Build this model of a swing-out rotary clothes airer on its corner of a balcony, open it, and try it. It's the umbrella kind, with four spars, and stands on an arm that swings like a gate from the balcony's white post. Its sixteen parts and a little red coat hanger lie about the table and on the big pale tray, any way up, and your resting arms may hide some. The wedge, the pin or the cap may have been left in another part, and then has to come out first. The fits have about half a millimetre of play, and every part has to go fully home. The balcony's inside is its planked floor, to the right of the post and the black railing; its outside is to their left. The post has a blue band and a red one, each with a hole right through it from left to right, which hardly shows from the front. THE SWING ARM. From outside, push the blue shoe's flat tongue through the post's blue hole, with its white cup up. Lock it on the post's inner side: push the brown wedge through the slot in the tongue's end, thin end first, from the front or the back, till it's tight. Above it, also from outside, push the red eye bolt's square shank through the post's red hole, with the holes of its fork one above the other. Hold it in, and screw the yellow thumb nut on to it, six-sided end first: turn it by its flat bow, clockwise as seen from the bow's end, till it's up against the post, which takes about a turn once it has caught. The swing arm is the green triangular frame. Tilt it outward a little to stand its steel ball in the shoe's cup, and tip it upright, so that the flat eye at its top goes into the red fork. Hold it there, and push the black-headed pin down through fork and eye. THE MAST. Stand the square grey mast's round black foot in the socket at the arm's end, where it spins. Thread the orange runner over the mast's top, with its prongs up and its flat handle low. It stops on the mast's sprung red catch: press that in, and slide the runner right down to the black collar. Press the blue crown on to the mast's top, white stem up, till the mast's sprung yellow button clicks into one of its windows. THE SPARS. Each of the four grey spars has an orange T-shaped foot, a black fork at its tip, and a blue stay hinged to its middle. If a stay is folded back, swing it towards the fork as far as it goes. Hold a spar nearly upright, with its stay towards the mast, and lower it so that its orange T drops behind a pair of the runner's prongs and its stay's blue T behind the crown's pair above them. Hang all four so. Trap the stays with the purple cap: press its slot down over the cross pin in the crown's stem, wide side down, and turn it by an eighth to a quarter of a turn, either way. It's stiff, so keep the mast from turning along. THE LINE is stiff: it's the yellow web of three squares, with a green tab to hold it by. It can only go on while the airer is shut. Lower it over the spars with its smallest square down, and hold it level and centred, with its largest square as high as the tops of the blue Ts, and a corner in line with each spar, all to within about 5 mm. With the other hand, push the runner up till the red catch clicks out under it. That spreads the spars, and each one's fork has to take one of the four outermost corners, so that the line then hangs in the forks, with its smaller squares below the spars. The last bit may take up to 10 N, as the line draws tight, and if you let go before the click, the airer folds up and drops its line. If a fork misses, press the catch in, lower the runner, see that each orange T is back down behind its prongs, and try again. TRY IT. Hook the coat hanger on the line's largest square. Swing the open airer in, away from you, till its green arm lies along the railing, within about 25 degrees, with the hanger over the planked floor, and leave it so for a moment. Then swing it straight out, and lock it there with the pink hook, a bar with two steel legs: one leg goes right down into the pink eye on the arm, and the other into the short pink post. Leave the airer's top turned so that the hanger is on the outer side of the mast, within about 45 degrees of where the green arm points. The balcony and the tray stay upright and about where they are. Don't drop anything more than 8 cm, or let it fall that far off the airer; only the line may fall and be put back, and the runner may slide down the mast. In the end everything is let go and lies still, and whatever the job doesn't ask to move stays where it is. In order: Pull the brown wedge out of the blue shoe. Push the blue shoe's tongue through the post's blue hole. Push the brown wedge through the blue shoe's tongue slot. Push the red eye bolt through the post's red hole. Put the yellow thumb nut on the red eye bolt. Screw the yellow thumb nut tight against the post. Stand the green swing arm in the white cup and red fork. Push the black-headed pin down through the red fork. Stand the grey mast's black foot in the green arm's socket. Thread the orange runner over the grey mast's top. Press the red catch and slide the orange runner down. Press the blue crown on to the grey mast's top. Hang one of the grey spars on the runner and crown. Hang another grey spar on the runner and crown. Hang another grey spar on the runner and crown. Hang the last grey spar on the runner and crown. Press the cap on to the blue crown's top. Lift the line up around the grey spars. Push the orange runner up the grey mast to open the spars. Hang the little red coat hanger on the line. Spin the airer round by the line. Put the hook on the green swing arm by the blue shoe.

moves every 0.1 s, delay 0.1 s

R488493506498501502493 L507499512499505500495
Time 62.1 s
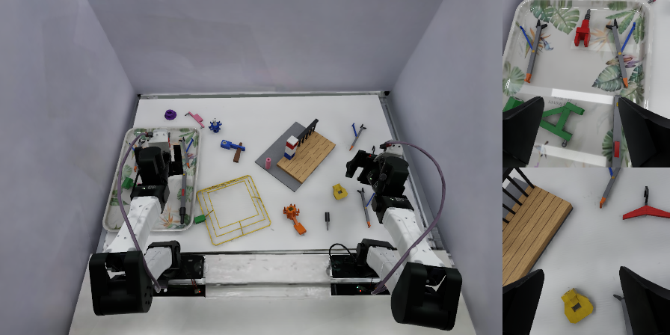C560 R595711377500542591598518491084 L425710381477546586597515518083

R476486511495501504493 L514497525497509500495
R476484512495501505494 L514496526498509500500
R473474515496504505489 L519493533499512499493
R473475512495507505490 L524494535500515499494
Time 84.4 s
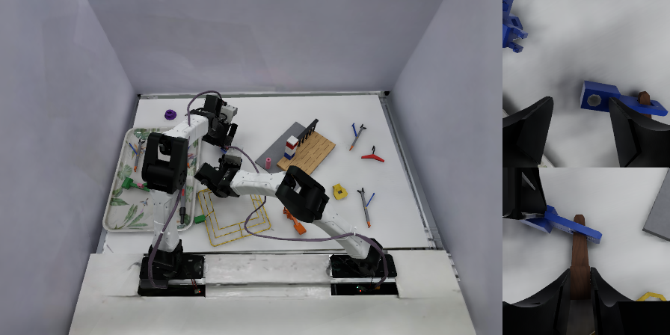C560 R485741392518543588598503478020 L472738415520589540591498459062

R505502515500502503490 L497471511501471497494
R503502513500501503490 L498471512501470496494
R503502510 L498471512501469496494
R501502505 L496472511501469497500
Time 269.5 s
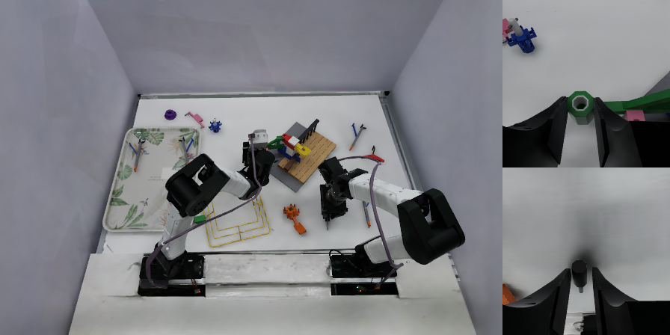C560 R570742342500599515600500498019 L500724406482519597598507517028

R499499502501501500487
R499499502501501500487
R499499502501500500487
R499499502
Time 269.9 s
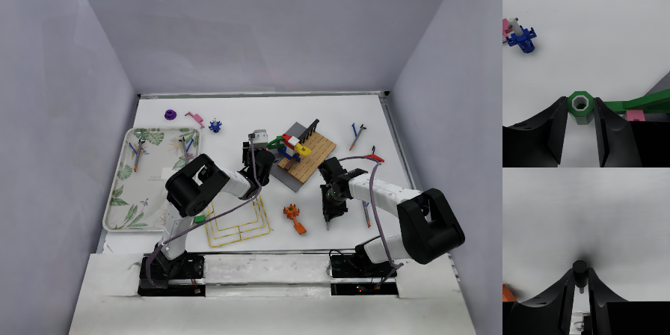C560 R570742342500599515600500498014 L500724406482519597598507517028

R499499502
R499499502
R499499502
R499499502
R499499502
R500499501
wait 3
R499483502501500500490
R497466504502500501490
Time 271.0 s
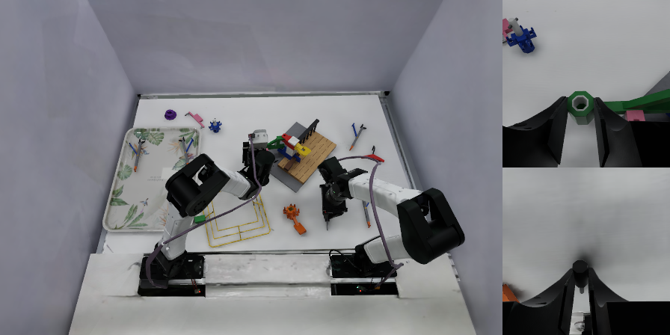C560 R569741342500599515600500498014 L500724406482519597598507517028

R493455515506498502490
R490453523510496503490
R487459531513494503490
R485465537515492502490
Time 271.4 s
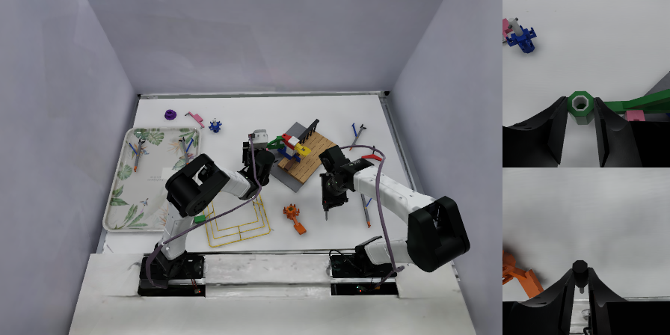C560 R566729349496597522600504499014 L500724406482519597598507517028

R482464543518491502490
R480461548521490503490
R478458551523490503490
R477456553524490504490
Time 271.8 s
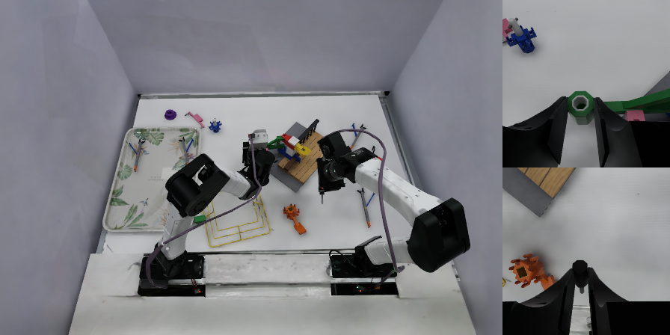C560 R561718360491593537600506507014 L500724406482519597598507517028

R476452553525491504490
R476449553526491504490
R475447552527492504490
R474446551528492504490
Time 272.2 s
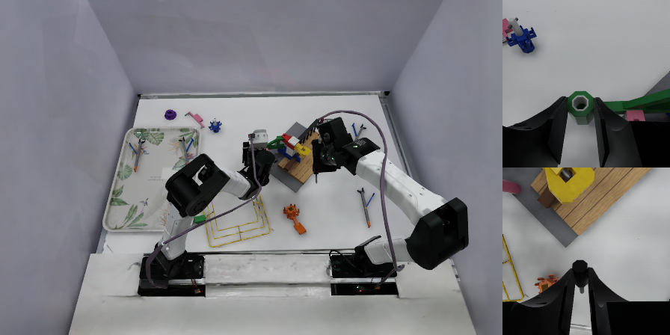C560 R554705373484583554598508516014 L500724406482519597598507517028

R473454552529493504490
R473462552529493504490
R480474542523495503490
R478479544524496504490
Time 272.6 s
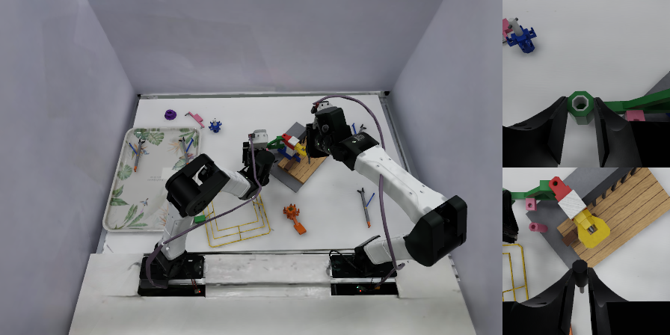C560 R548695384478569569597506524014 L500724406482519597598507517028

R476481546526496505490
R478484541524496504490
R478491540525496504490
R478493539527496505490
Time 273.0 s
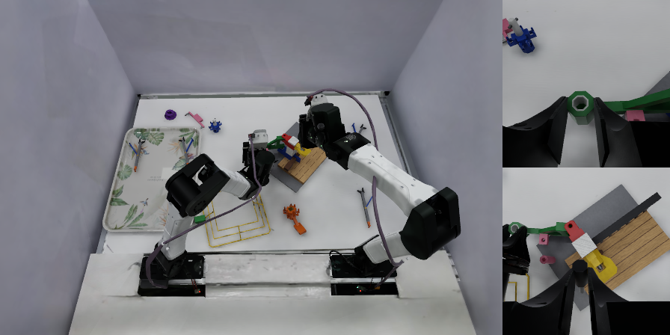C560 R542692394474556579596504529014 L500724406482519597598507517028

R477491538531496506490
R476488537533497507490
R479480531535497508490
R481472527537498509490
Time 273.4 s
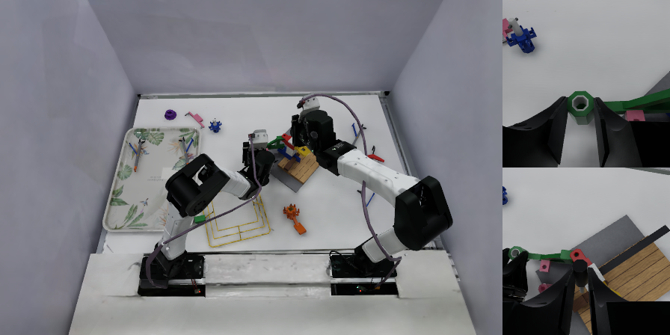C560 R536696403470540587594501533014 L500724406482519597598507517028

R487474520536499509490
R490477514535500509490
R495484509527500508490
R498486505520500506490
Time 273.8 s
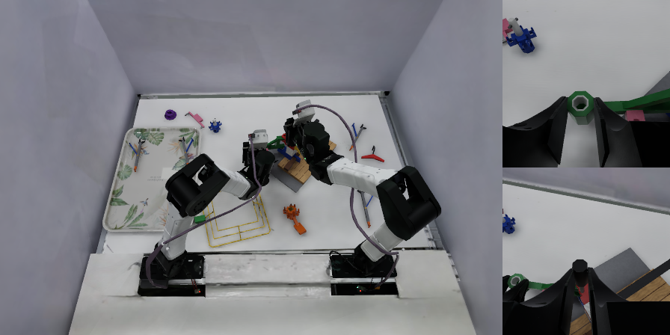C560 R532697408467517593594497534014 L500724406482519597598507517028

R501484503516500505490
R501485501513500505490
R502493500509500503490
R502500499507500502490
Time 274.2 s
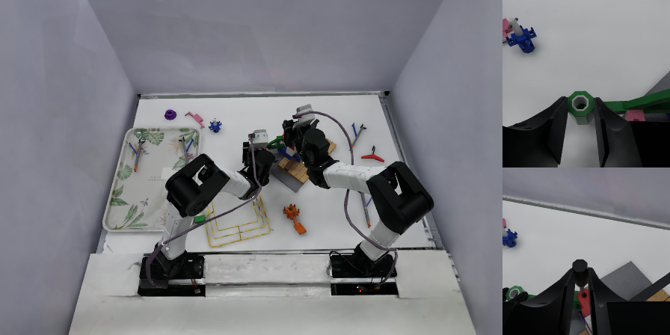C560 R531696410466506594594497534014 L500724406482519597598507517028

R502503498506500501490
R503502498506500501490
R503499498505500501490
R502495498505500501490
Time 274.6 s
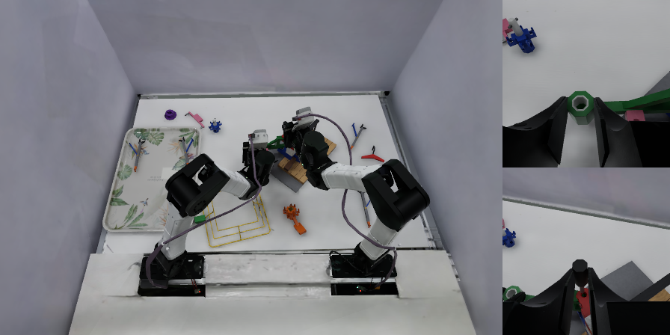C560 R531698410466505594594497534014 L500724406482519597598507517028

R502493498505500502490
R502494497505500502490
R502494497505500501490
R502494498505500501490
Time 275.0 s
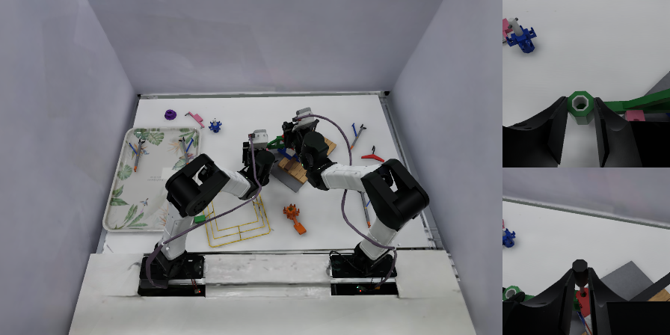C560 R531698410467504594594497533014 L500724406482519597598507517028

R501493499504500501490
R500493500503500501490
R500496500
hold
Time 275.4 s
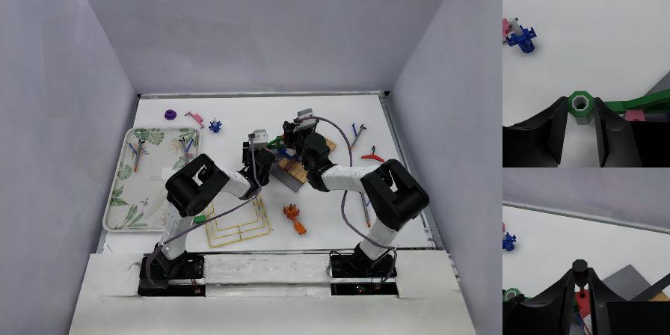C560 R531697410467501594594496533014 L500724406482519597598507517028

hold
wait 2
R500503499
R500505499
R500507498
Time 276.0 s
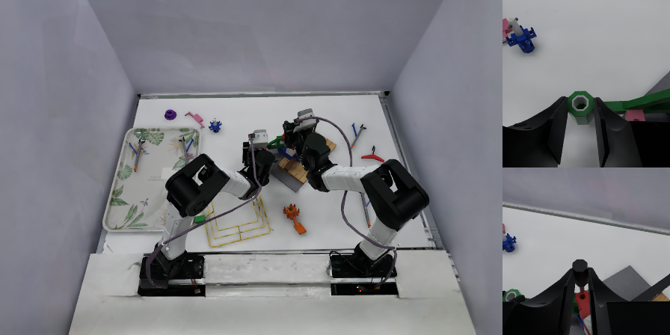C560 R531697410467500594594496533014 L500724406482519597598507517028

R500507499
R500506500
R499504501
R500503501
